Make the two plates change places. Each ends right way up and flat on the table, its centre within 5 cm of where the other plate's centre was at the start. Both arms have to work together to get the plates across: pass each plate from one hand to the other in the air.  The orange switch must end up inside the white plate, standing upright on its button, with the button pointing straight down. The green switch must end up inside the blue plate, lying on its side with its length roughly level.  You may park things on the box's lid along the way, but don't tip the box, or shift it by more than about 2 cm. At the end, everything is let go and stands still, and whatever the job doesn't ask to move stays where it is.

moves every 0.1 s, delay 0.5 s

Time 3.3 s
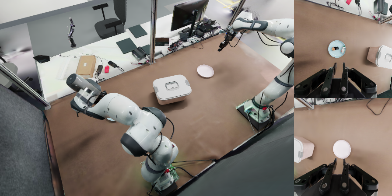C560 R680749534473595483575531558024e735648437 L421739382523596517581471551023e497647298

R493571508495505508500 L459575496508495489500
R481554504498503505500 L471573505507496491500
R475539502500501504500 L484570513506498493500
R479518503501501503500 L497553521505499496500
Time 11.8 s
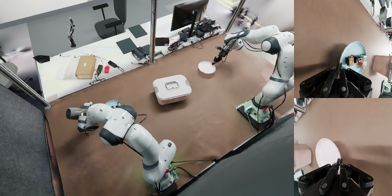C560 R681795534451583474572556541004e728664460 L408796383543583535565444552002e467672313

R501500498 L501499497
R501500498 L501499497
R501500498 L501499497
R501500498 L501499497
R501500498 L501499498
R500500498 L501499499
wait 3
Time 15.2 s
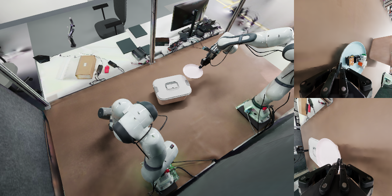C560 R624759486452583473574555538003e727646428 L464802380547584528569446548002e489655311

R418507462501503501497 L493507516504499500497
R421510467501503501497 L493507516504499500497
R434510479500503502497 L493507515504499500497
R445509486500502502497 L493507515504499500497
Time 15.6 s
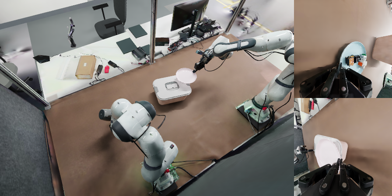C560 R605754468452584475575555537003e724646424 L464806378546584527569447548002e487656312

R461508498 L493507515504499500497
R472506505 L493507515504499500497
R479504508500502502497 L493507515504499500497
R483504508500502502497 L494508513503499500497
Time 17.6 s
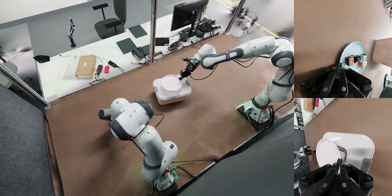C560 R574756451450584477576555534003e707654426 L462808383546584530569445547002e485659314

R503498498
R504498498
R504498498
R504498499
R504498499
R504498499 L501500499500500500514
R504498499 L501500499500500500513
R504498499 L501500499500500500513
R504498499
R504498499
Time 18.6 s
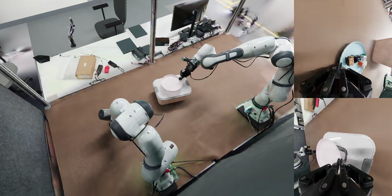C560 R574756450450583477576555534003e707654426 L462808383546583530569445547002e484659314

R504498499
R504498498
R504498498
R504498499
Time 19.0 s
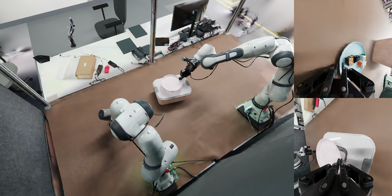C560 R574756450450583477576555534003e707654426 L462808383546583531569445547016e484659314

R504498499
R504499499
R504499499 L495491495
R504499499 L490481491
R504499499 L488468490
R504499499 L489455489
R504499499 L507447499499501500510
R503499499 L526445508498500500510
R502499499 L548444518497500500519
L564445525497501500511
L571445529497501500509
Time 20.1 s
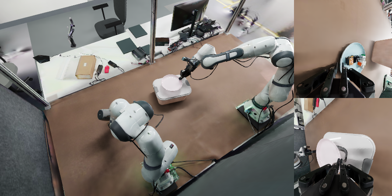C560 R574755450450583477576555534003e707654426 L460806382545583532569444547016e485657313

L571444530497501500500
L568444530
L566445530
L565445530
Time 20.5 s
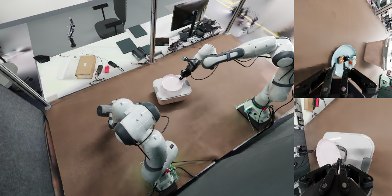C560 R575755450450583477576555535003e708654426 L465792388546582533568443546031e493652307

L565446530
L565446532
L564445534
L563445537
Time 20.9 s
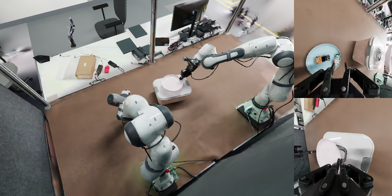C560 R575755450450584477576555535003e708654425 L485777400547583531569444545036e505646303

L561445537
L555453534
L549460531
L539484526
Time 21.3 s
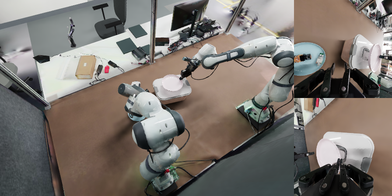C560 R575755450450584477576555535003e708654425 L505763410547583531569444545036e514644298

L532505523
L523522520
L519531520
L514530519
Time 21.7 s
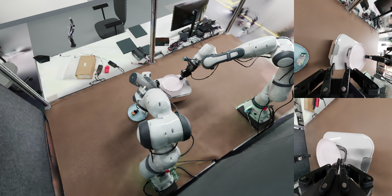C560 R575755450450584477576555535003e708654425 L525749421548582532568443545036e519643296

L512524518
L508513516
L505505513
L503500511
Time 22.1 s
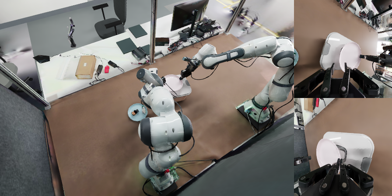C560 R575755450450584477576555535003e708654425 L535748426547582532569443545036e519643298

L502498510
L502498509
L502499509
L502499508
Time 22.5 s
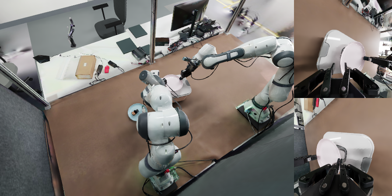C560 R575755450450584477576555535003e708654425 L538755428547583531569444546036e518645304

L502499508
L502499508
L502499508
L502499508
L501500507
L500501506
L499502504
L498502502
L498502501
L498501500
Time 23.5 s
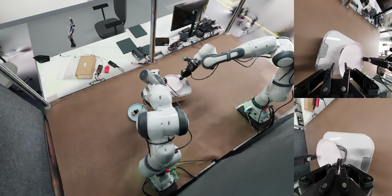C560 R575755450450584477576555535004e708654425 L538755430547583531569444546036e517645305

L498501500
L498501500
L498500500
L498501500
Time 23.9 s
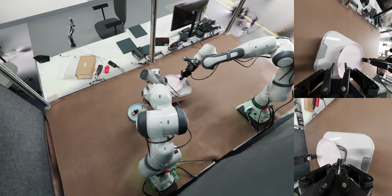C560 R575755450450584477576555535004e708654425 L539755431547583531569444546036e517646306

L498501500
L498501500
L498501500
L498500500
L498500500500500500464
L499500500500500500464
L499500500500500500466
L500500500500500500481
R500500497 L505498500500500500495
R500500497 L505497500
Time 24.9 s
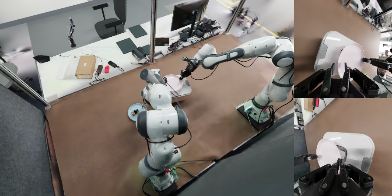C560 R574755450450583477576555535004e708654426 L538755431546583531569444547035e517646306

R500500497 L505497500
R500500497 L505497500
R500500497 L505497500
R500500497 L505497500
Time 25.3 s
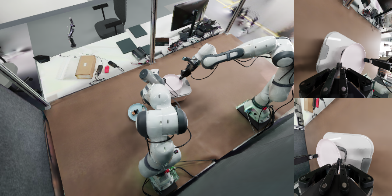C560 R575755451450584477576555534003e708654426 L537756431546584531569445547004e517646306

R500500497 L505497500
R500500497500500500540 L505497500
R500500497500500500540 L505497500
R500500497500500500540 L505497500
R500500499500500500530 L501498500
R501500502500500500517 L495499499
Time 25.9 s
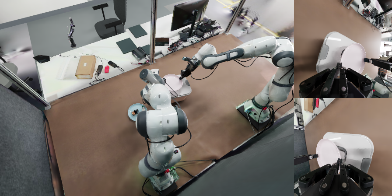C560 R575755451450584477576555534003e708654426 L537756431545584530569445547004e517646306

R502500504500501500505 L493500499
R502500504 L493500499
R502501504 L494500499
R502501504 L494500498
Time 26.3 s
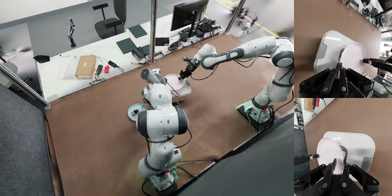C560 R574755449450584477576555535035e708654425 L540755431546584530569445547003e517646306

R502501504 L494500498
R502501504 L494500498
R502501504 L494500498
R502501504 L494500498
R507492506 L494500498
R512483508 L495500498
R523470511 L488500495
R534458513 L481500491
R540460512500498499490 L464500484
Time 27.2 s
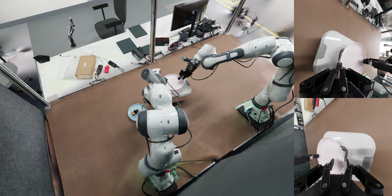C560 R574755449450584477576555534046e708654425 L540755431546584530569445547003e517646306

R544468509500498499490 L450500477500503499496
R536481503501498499491 L436500470500503499496
R527492497501497499500 L428499465500503499496
R519499493501497499500 L426500463500503499496
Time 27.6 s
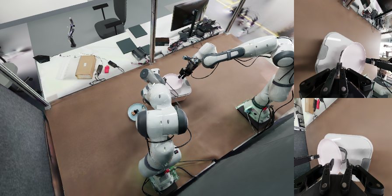C560 R575752453449583478576556533046e709653425 L537755432545584531569445548003e516646306

R514500493500496499500 L426502462500503499496
R512500494500496499500 L428506462500503500496
R510498494501496500500 L429510463500504500496
R510497495501497500500 L429515464499504500496
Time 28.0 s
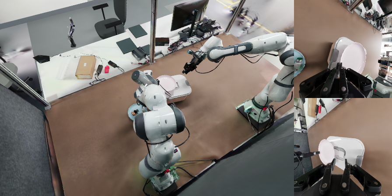C560 R582743458449583478577556532036e716649424 L520757428545584531569445547003e514646305

R510497495501497500500 L430520467499505500496
R510497495501497500500 L429526470499505500496
R510497495501497500500 L428531475499505499496
R510497495501497500500 L428535478499505498496
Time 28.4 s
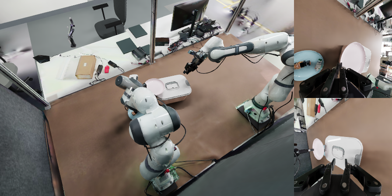C560 R584743457449583478577555532036e718648423 L495758418546583531569444546003e509646303

R509497495 L428538480498505498496
R508497496 L428541481498505498496
R506497497 L428542482499505498496
R504498498 L428543482499505498496
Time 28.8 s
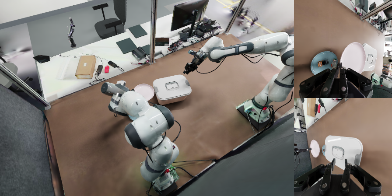C560 R584743457449583478577555532036e718648423 L472763407545584531571445545003e503647302

R502499498 L428543481499505498496
L428543481499505498496
L427543481499505498496
L432541483499505498496
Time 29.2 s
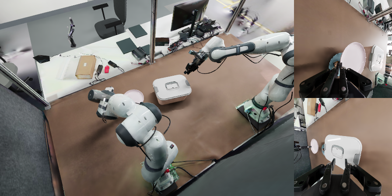C560 R586743456450584478576555534036e719648422 L450773398545584530571446545003e491652307

L436540484499505498496
L452541490500505498496
L467543495500505498496
L483541500500504499496
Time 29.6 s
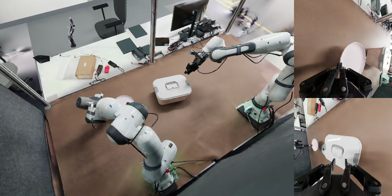C560 R586743456450584478576555535036e719647422 L428784390546584529572446544003e478662311

L494537502499504499496
L499529503499504499496
L500522504499503500496
L499514504
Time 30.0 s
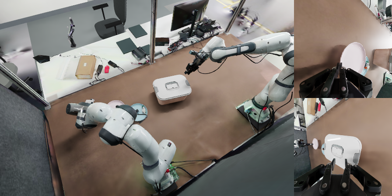C560 R586743456450584478576555535036e720647422 L409795384546584529572445543003e466674314

L499509504
L500506504
L500506504
L501506503
